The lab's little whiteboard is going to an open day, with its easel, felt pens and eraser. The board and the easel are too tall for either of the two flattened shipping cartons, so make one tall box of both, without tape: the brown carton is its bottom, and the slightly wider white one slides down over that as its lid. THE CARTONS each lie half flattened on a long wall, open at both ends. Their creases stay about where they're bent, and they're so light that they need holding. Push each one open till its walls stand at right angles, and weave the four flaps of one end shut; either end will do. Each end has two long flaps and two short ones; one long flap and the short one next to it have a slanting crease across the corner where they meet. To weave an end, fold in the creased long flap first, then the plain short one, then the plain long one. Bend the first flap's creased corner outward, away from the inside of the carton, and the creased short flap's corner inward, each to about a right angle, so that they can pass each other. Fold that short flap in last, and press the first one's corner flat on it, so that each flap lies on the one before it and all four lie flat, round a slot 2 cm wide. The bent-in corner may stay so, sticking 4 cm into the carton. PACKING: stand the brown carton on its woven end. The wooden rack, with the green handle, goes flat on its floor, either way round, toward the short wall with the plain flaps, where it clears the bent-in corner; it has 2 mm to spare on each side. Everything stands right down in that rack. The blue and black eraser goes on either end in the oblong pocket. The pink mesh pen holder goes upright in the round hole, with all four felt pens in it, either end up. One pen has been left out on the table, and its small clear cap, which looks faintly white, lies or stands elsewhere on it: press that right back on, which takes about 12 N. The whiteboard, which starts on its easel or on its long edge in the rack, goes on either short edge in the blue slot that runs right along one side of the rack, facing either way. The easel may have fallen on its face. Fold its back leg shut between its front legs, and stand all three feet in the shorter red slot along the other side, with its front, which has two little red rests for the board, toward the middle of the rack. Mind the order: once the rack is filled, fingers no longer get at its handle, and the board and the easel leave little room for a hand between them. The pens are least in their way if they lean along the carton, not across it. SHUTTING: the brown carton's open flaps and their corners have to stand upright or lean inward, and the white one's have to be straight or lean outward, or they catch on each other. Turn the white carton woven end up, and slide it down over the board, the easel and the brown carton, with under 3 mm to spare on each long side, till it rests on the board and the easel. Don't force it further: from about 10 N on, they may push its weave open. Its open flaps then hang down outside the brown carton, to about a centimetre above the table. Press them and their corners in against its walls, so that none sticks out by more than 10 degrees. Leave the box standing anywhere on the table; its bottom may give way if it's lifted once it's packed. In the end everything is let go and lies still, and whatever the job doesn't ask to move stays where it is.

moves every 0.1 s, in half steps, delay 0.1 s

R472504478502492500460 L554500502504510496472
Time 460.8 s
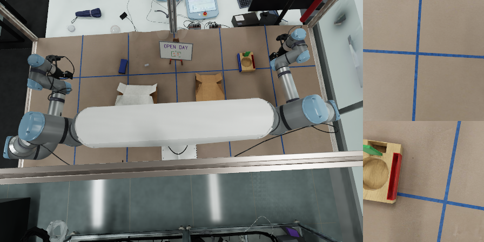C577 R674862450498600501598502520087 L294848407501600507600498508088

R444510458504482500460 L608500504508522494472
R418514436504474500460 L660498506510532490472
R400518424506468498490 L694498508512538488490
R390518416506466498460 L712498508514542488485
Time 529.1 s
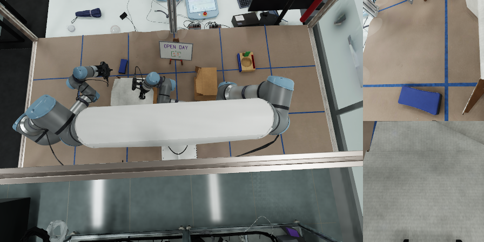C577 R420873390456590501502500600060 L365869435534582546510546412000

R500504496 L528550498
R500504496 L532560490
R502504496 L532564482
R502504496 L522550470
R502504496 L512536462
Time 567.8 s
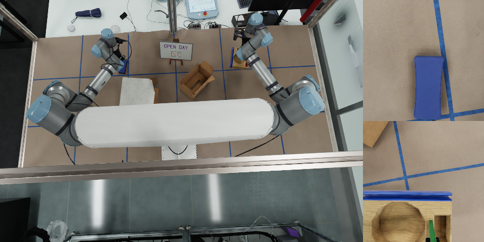C577 R605848465500600500520500598007 L374885456498599484599500487000

R312450392500550500493
R306470390500550500493
R304484388500552500493
R302490386500552500493
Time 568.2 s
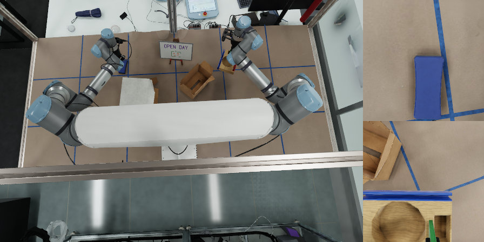C577 R583843453501600500539500592007 L374885456498599484599500487000

R300494386500552500493
R300496386500552500493
R300496386500552500493
R300498386500552502493
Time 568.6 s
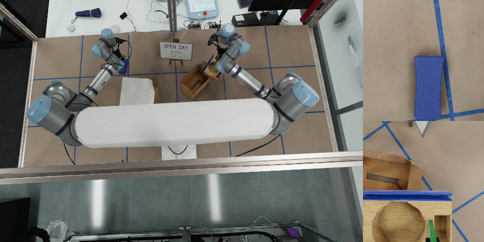C577 R559842440501600499559500581007 L374885456498599484599500486000

R300498386500552502493
R300498384502552502493
R300496384500552500493
R302496384500552500493
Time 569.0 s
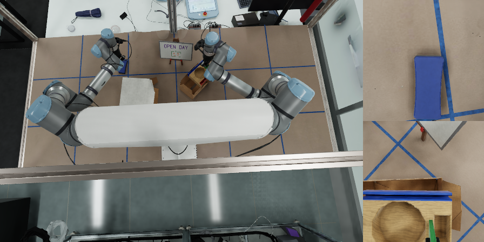C577 R536842427500600500575500566007 L374885456498599484599500486000

R348496410500540500493
R394496438500528500493
R438498462500516500493
R468498480500508500493
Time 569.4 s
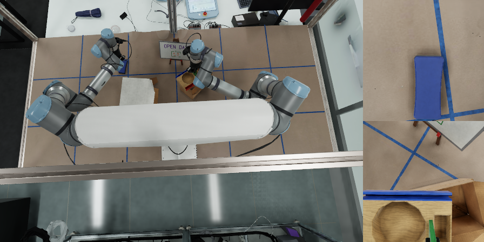C577 R519842417500600500585500553007 L374885456498599484599500486000

R482498488
R490498494
R494498496
hold
